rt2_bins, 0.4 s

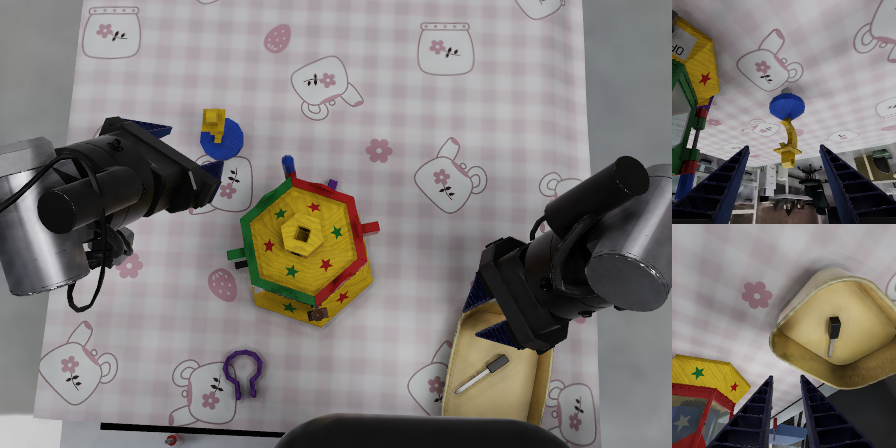R 246 -145 83, -14 30 -94, -88 -48 -2, 29. L 429 189 124, 44 -27 -86, 52 86 0, 72. Camera 162 15 968, 21 1 -98, 3 -100 0

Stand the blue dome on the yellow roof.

0 128 128 128 128 128 128 180 139 124 105 130 129 129 75
